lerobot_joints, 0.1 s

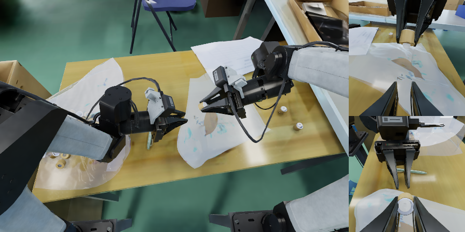R joints 1 101 64 -55 -62 -93, 294 -95 123, -4 88 -47, 100 4 0, 20. L joints -26 108 30 57 51 12, 284 -33 76, 19 -96 -23, -97 -21 8, 20. Camera 52 12 551, 45 -5 -89, -5 -100 3
{"right_j1.pos": 1.1, "right_j2.pos": 101.5, "right_j3.pos": 64.2, "right_j4.pos": -55.3, "right_j5.pos": -62.2, "right_j6.pos": -92.9, "right_grip.pos": 21, "left_j1.pos": -26.0, "left_j2.pos": 108.3, "left_j3.pos": 30.1, "left_j4.pos": 57.0, "left_j5.pos": 51.0, "left_j6.pos": 12.0, "left_grip.pos": 20}

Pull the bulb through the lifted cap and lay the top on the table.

{"right_j1.pos": 3.4, "right_j2.pos": 102.4, "right_j3.pos": 65.8, "right_j4.pos": -59.3, "right_j5.pos": -65.4, "right_j6.pos": -96.0, "right_grip.pos": 0, "left_j1.pos": -26.9, "left_j2.pos": 111.1, "left_j3.pos": 32.1, "left_j4.pos": 62.3, "left_j5.pos": 53.7, "left_j6.pos": 12.2, "left_grip.pos": 20}
